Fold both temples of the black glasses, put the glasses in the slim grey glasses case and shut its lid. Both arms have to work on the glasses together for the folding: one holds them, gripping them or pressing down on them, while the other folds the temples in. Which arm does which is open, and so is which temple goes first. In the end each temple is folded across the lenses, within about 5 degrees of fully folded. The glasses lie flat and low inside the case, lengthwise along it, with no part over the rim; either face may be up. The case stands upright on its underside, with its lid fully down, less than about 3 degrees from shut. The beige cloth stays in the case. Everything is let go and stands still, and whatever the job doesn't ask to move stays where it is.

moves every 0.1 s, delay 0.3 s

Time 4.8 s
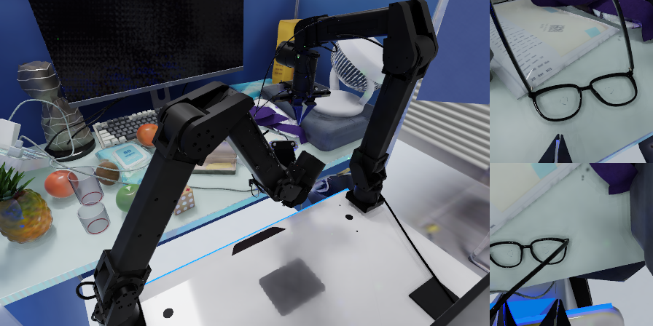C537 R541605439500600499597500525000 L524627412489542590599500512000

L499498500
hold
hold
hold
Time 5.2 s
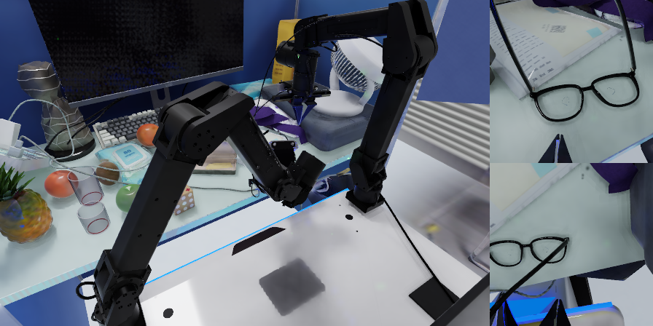C537 R541605439500600499597500525000 L524627412488542590599501513000

R497509498501500504500 L500504513
R495518497501500509500 L500508525
R493522497502500512500 L499515526
R491521499503500513500 L500519519
R490521499503500514500 L503520510
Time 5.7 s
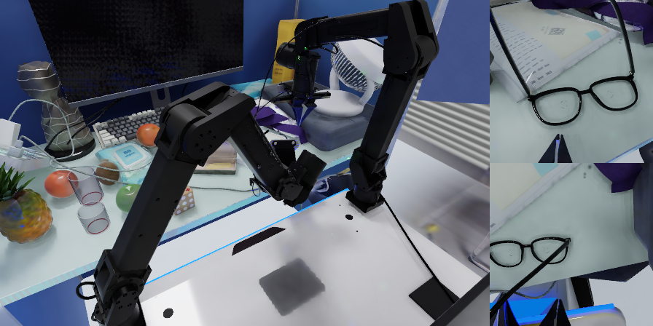C537 R541608438496600498597504524000 L524628416487541590599500514000

R490521500503500514500 L504519504
R485519498503499509500 L502511502
R481516497503499504500 L501509500498502500500
R481516497 L501510499497503501500
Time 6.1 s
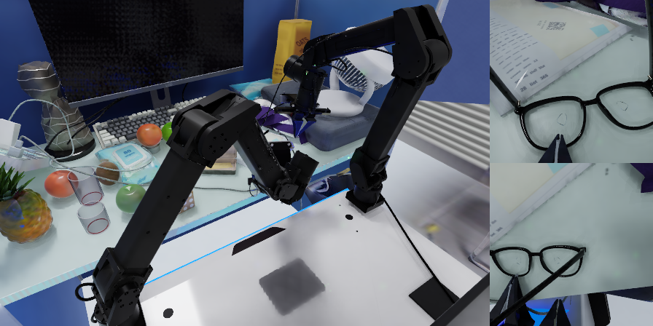C537 R539617436481598500595519524000 L523633421486540591599500515000

R484519497 L502510498497503501500
R488522498 L502509498497503501500
R490523499 L502510498497503501500
R494523501 L501509498497503501500
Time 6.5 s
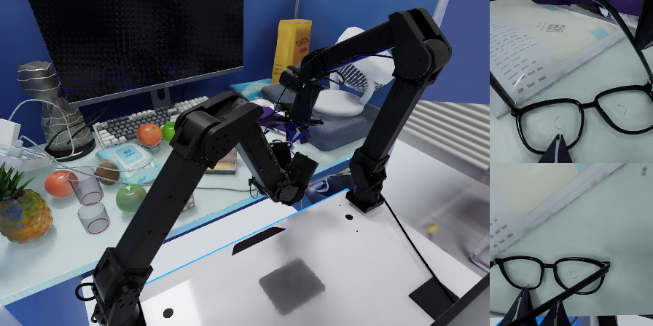C537 R533623434478597501594521526000 L523633422486539591599499515000

R496524501 L501508498497503501500
R490502503 L502508498497502501500
R483479504 L502508498497502501500
R479469503500501500500 L502508497497502501500
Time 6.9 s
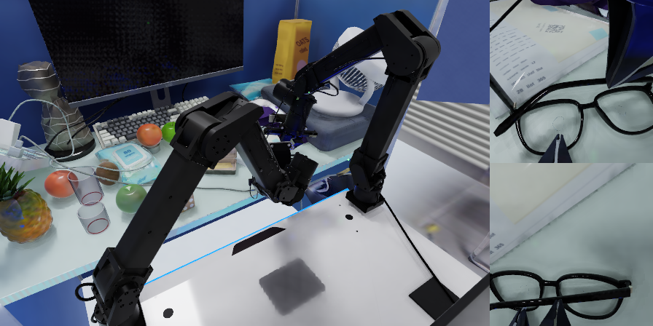C537 R531632433478597501594521525000 L523633422487539591599499515000

R479471499498502494500 L501508497497502501500
R478476496496502489500 L501508498497502501500
R477478494496502487500 L501507498497502501500
R476481491497502488500 L501507497497502501500
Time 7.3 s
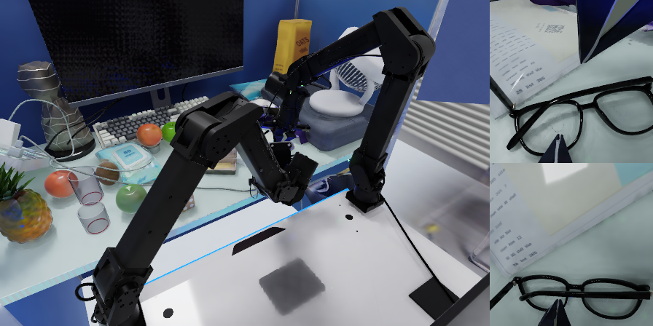C537 R523623435479598501595520526000 L524633422487539591599499515000

R475483487498502490500 L502507497497502501500
R475486486498502492500 L502507497497502501500
R487492479499502495500 L501507497497502501500
R498498471500502497500 L501507498497502501500
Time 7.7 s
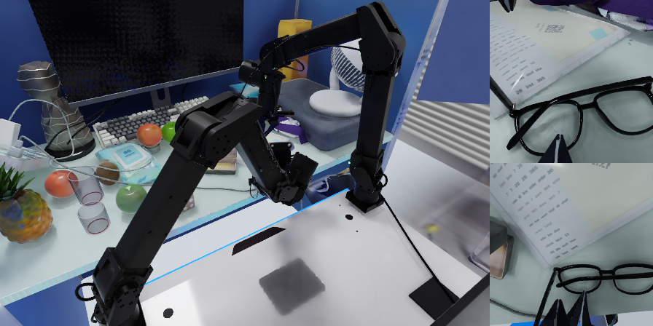C537 R511615432492600498596509525000 L524633422487539591599500515000

R515502484500502500500 L501507498497502501500
R525504503501502503500 L501507497497502501500
R529508515503502505500 L501507497497502501500
R527511514503499506500 L501507497497502501500
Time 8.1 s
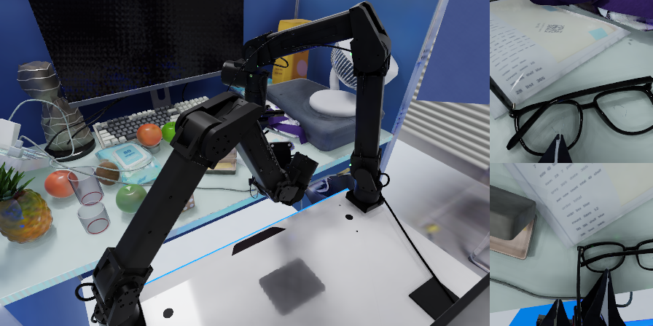C537 R509613423496600496597505525000 L524633422486539591599500515000

R522517511503498507500 L501507497497502501500
R520521511503498507500 L501507497497502501500
R515525509503498507500 L501507497497502501500
R511527509503499508500 L501508497497502501500
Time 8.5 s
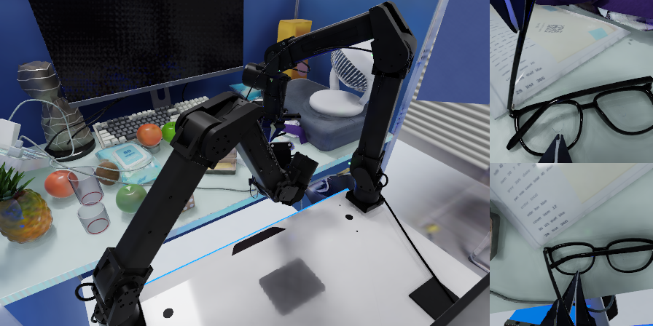C537 R521618428490599498597510522000 L524633422486539591599500515000

R504530507504499509500 L502508497497502501500
R500531505504499509500 L502507497497502501500
R496522504503498507500 L501507497497502501500
R495513504502499504500 L501507497497502501500
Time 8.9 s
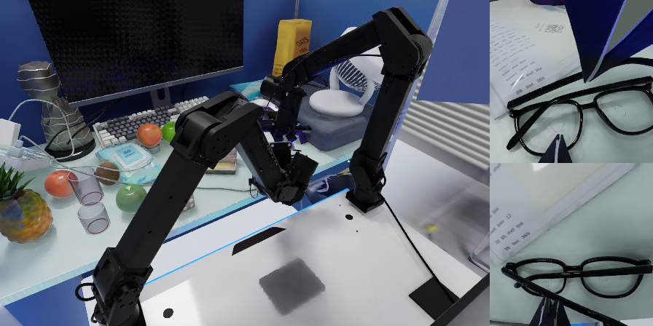C537 R527629430483598500596517523000 L524633422486539591599500515000

R495500504506495500500 L501497495497502501500
R495487505510492498500 L501487492497502501500
R496489503512489497514 L499481480
R498492501512489496507 L498476470
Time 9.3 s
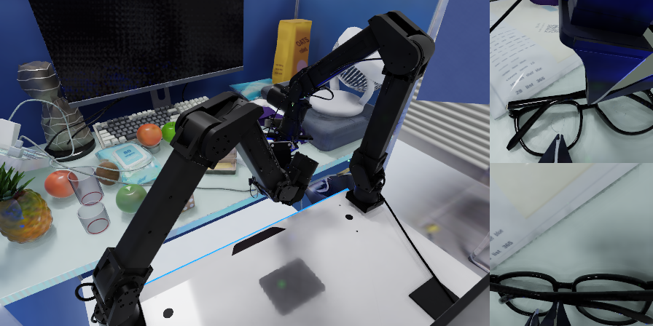C537 R527632430479598501595521525000 L524633422487540591599500514000

R500498499510491496500 L498471475505496498500
R500498499509492496500 L490468479508495496500
R500498500510492496500 L481471476508495497500
R500498500510492497500 L480472478508496497500
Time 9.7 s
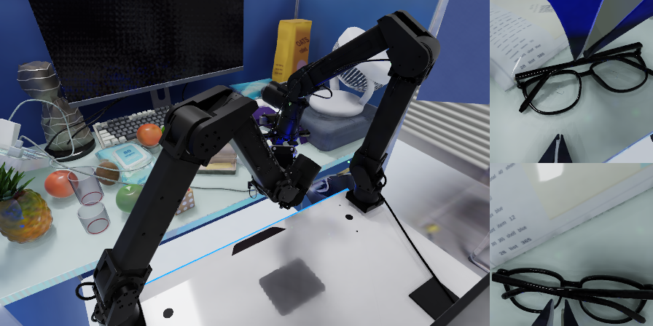C537 R526630430482598511591512540005 L525632411492548587600504507000

R500498500510491496505 L477470484509498496500
R499498500510491496505 L473471490509500496500
R499498500510492497500 L475473494509501496500
R500499501507495498500 L486476500508499496500
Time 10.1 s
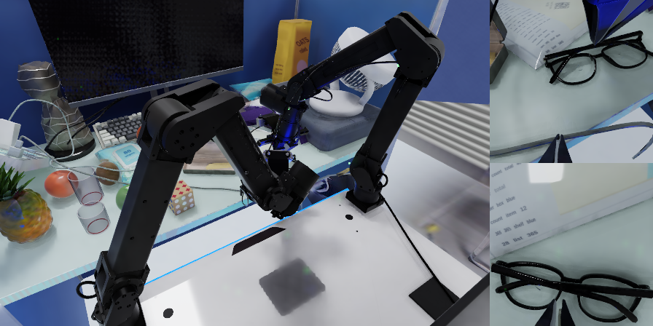C537 R526629429485597519586503550006 L517629400493548588600505505000

R499498501507495498500 L489477502507499496500
R499498500508494498500 L488478500507499496500
R499498500508493498500 L486479500507499497500
R499498502508495498500 L489480502507498497500
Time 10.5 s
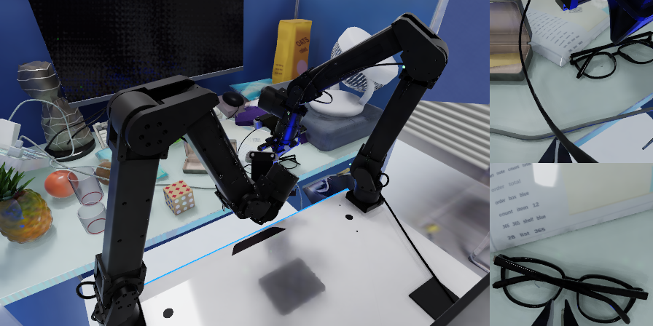C537 R526628429487596526581495558009 L511626396498546589600504500000

R499498502507485494508 L491480504507497497500
R500499502507475491508 L491480504507497497500
R500499502507468489500 L491480503507497496500
R500499502506471490500 L493481504507497496500
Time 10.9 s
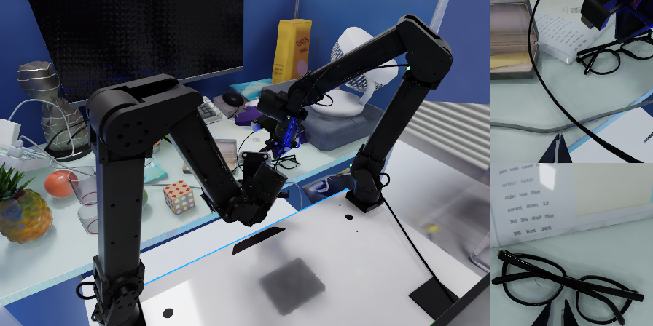C537 R525628428487594532574487566012 L506625394501546589600504497000

R499499502507461486500 L494481504507497497500
R499499502509449481500 L493481504507497497500
R499499502510441478509 L494482505507496497500
R499500502510439478509 L496482506507496497500
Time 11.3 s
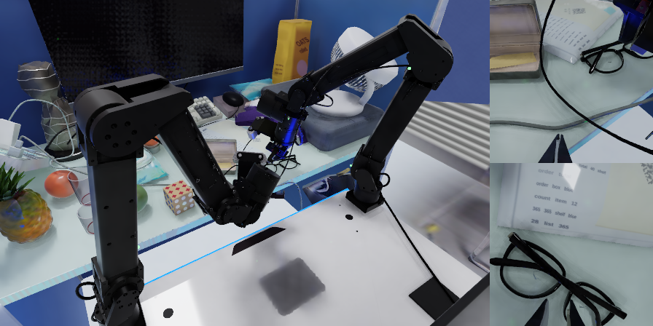C537 R526628428488594532539475588016 L504624393503546589600503495000

R500500501507461486505 L498483507507495497500
R500500501504483494500 L498483507507495497500
R500500501502496499500 L497483507507495497500
L497483507507495497500
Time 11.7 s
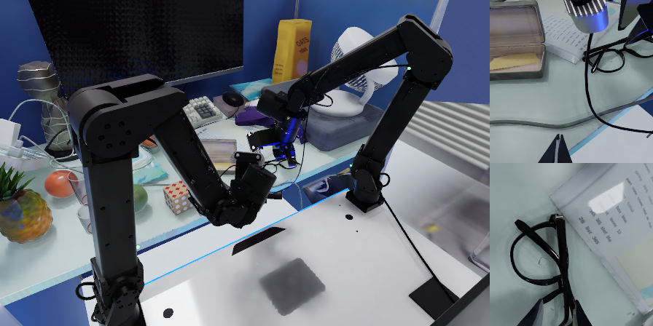C537 R526628428488594533469465588024 L503624393504546589600503494000

L498486505505496497500
L499491503503497498500
L499496501
L499498501
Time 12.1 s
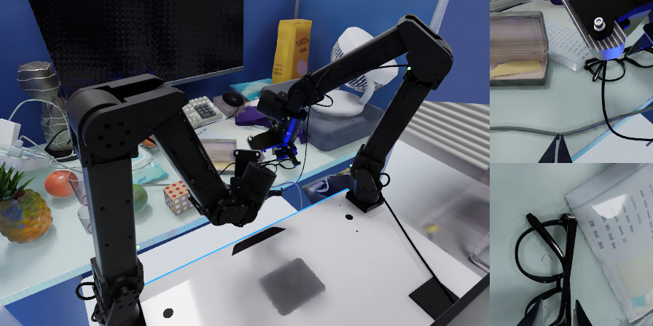C537 R526628428488593534466464587024 L503621394502541591600501497000

hold
hold
hold
R499505503
